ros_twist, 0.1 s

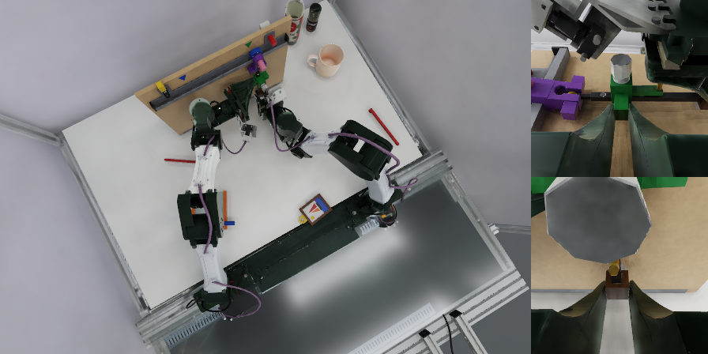R 516 -122 77, 100 2 -5, 2 -100 -3, 21. L 513 -97 181, -1 -100 0, -6 0 -100, 14. Camera 166 55 958, 10 -6 -99, -49 -87 1

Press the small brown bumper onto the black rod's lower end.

right_twist: {linear: {x: 0.003, y: -0.001, z: 0.008}, angular: {x: 0.06, y: -0.06, z: 0.00}}
right_gripper: {position: 0.042}
left_twist: {linear: {x: -0.001, y: 0.000, z: -0.020}, angular: {x: 0.01, y: 0.06, z: 0.00}}
left_gripper: {position: 0.000}
